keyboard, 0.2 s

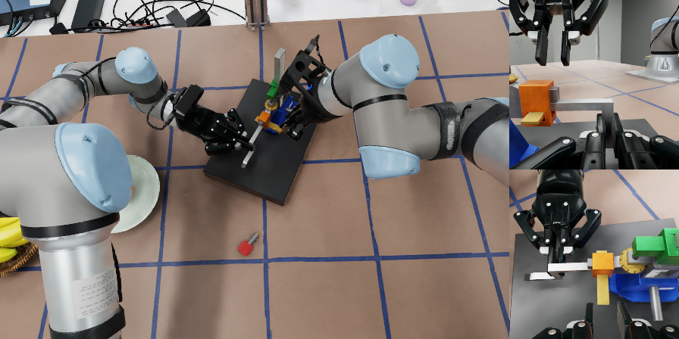R 38 663 412, -43 87 25, 49 0 87, 25. L -51 724 392, 88 0 -48, -48 1 -88, 10. Camera 808, -5 91 41, 100 5 0

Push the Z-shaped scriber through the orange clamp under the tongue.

R> x1 L> z13
